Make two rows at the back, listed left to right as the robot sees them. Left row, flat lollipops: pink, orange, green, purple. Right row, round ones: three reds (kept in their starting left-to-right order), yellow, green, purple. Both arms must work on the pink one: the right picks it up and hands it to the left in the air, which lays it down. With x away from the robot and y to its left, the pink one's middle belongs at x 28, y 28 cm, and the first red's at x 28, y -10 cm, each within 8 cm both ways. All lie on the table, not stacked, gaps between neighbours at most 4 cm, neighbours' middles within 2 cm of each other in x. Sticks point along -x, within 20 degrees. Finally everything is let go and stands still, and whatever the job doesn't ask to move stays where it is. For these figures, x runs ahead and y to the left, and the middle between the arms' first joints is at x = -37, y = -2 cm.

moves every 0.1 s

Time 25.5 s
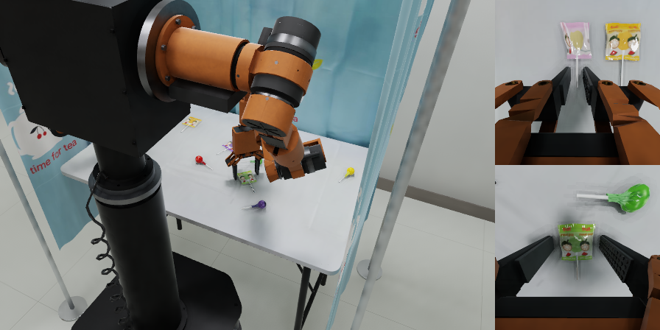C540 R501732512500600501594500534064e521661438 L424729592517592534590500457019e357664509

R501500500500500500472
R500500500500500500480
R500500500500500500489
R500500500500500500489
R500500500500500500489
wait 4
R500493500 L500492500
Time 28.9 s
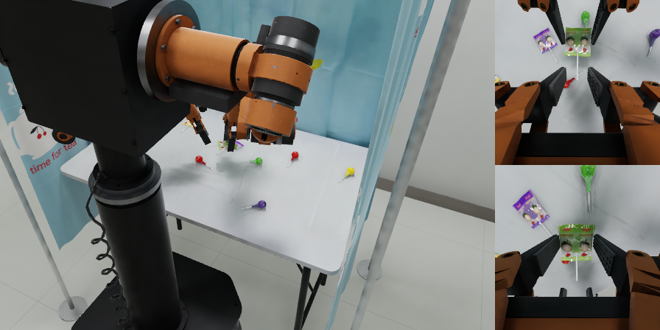C540 R486711528488599497524500403052e503646456 L469701525534593508525499403033e376664502

L501501500500501500489
L501502500500502500489
L502506501500502500492
L504510501
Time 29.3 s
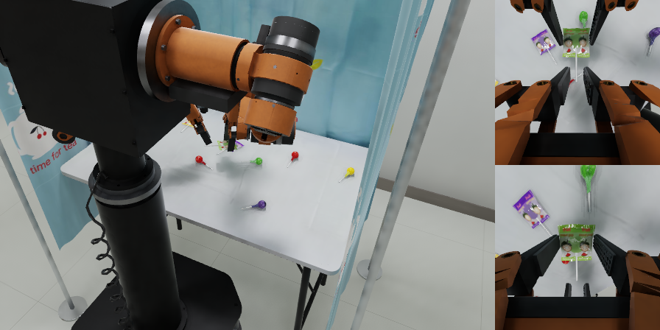C540 R486711529488599497524500403052e503646456 L470703525535593508523500403021e376663502

L505513501
L506515501500501500500
L504511501
L502506501
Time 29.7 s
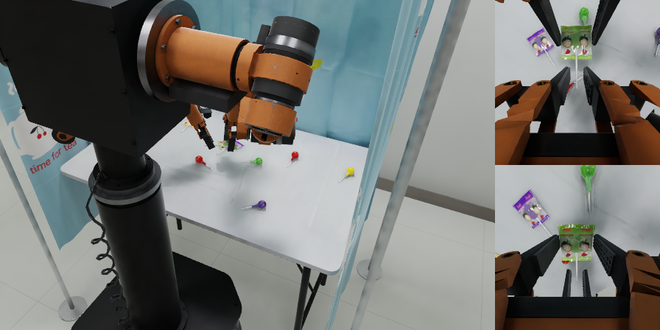C540 R486711529488599497524500403052e503646456 L472707525535593508522500402021e376664502

L501503500500500500486
L500501500500500500486
L500500500500500500493
hold
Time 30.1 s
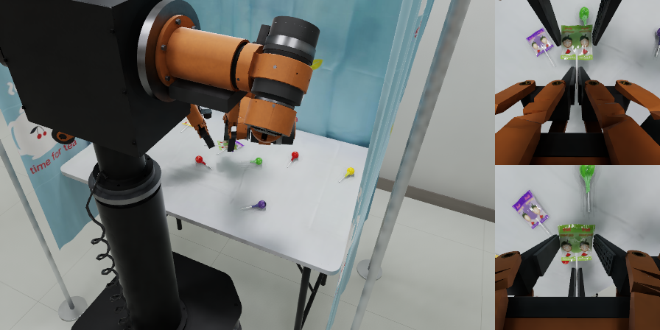C540 R486711528488599497524500403052e503646456 L472708525535593508522500403003e376664502

hold
hold
L500500500500500500496
hold
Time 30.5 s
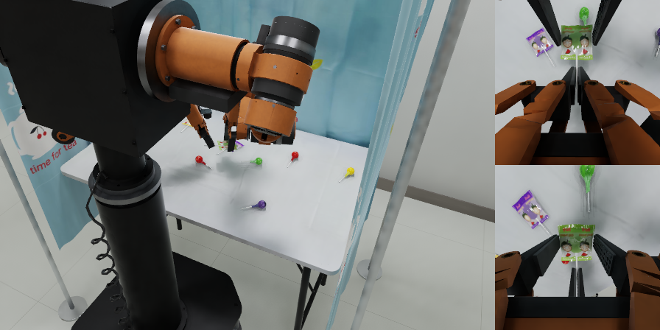C540 R486711528488599497524500403052e503646456 L472708525535593508522500403003e376664502

hold
hold
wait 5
R500500500500500500516
R500500500500500500516
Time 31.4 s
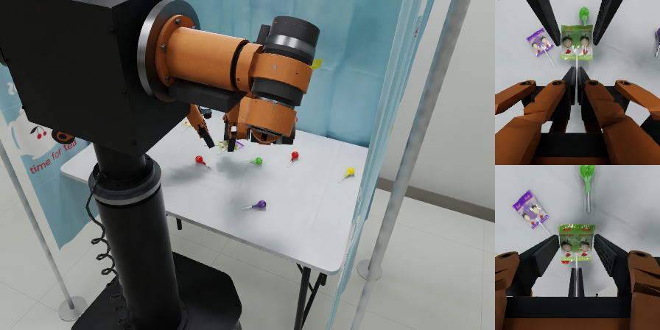C540 R486711528488599497524500403059e503646456 L472708525535593508522500402003e376664502

R499500500500500500513
hold
hold
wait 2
R504495501
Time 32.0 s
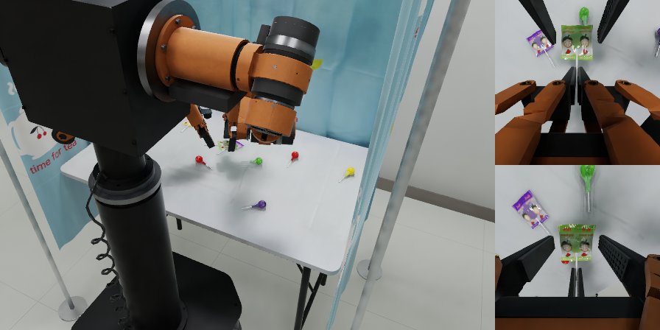C540 R487711529488599497524500403066e504645456 L472708525535593508522500402003e376664502

R507490502
R508489502 L499501507501497500498
R508489502 L497502514501493500498
R505494501e513498504 L491506534500483499498
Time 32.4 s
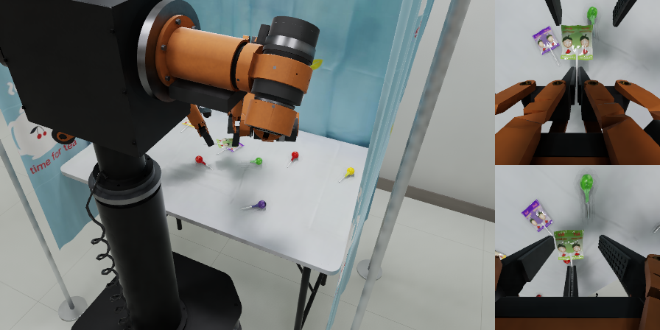C540 R490707530488599498524501403066e506644458 L471709531534593512531500405003e376664502

R501498501e513499503 L486509553500473499498
L484510561501469499498
L483511563501469499498
L483511562501469499498e505491517
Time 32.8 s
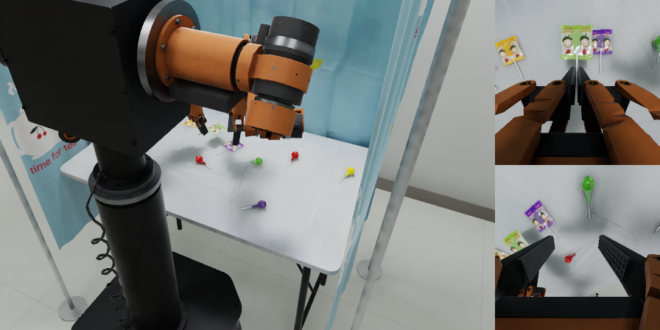C540 R490706530488599498524501403066e509644458 L464714557526593526572499430003e377663502

L484510562501469499498e508488523
Re509499502 L488515548501478500498
Re510499502 L492521533501485500498
L498524516500492500498
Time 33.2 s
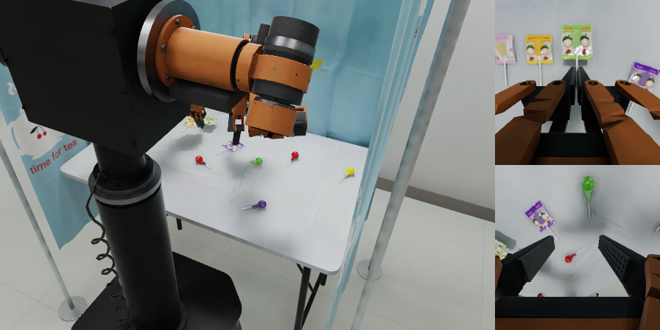C540 R490706530488599498524501403066e510644458 L459722575517592534589500455003e379660508

L499527504e493499509
L500518500e489499511
L498510501
L500503501501500500518
